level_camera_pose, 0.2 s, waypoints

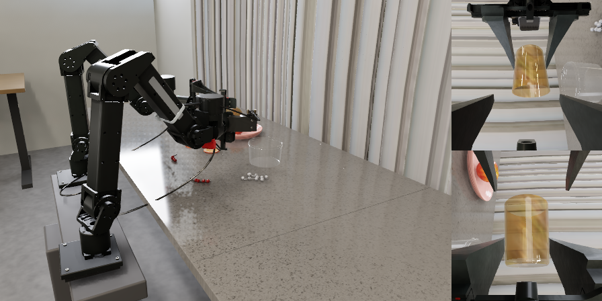R 16 288 1099, 32 2 95, 2 -100 2, 51. L -35 283 1154, 93 0 -38, -1 100 -1, 84. Camera 457, 0 34 94, 100 0 0
R504572525532502595502400502051 L491571538593500462499600499084

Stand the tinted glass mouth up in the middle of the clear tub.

R503570525531500595500400500010 L496570537593500463499600500084
